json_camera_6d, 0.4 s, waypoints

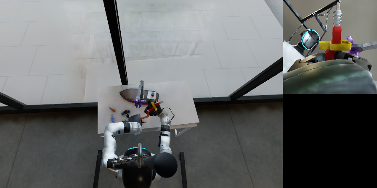R 59 96 874, -25 8 -96, -46 -88 5, 16, tips -28 74 130, -23 91 128, -57 44 58. L -3 209 1046, 46 34 82, -10 -90 43, 9, tips 20 71 119, 20 82 123, 50 34 46. Camera 1100, 1 -42 -91
{"right": {"position": [0.059, 0.096, 0.874], "rotation": [0.849, -0.461, -0.259, -0.464, -0.884, 0.050], "gripper": 0.016, "thumb": [-0.028, 0.074, 0.130], "index": [-0.023, 0.091, 0.128], "middle": [-0.057, 0.044, 0.058]}, "left": {"position": [-0.003, 0.209, 1.046], "rotation": [-0.884, 0.280, 0.375, -0.101, -0.897, 0.431], "gripper": 0.009, "thumb": [0.020, 0.071, 0.119], "index": [0.020, 0.082, 0.123], "middle": [0.050, 0.034, 0.046]}}

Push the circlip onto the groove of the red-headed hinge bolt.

{"right": {"position": [0.046, 0.107, 0.899], "rotation": [0.814, -0.557, -0.163, -0.528, -0.827, 0.191], "gripper": 0.000, "thumb": [-0.028, 0.074, 0.130], "index": [-0.023, 0.091, 0.128], "middle": [-0.057, 0.044, 0.058]}, "left": {"position": [-0.033, 0.168, 1.009], "rotation": [-0.837, 0.130, 0.532, 0.117, -0.907, 0.405], "gripper": 0.000, "thumb": [0.021, 0.070, 0.119], "index": [0.021, 0.083, 0.123], "middle": [0.050, 0.034, 0.046]}}
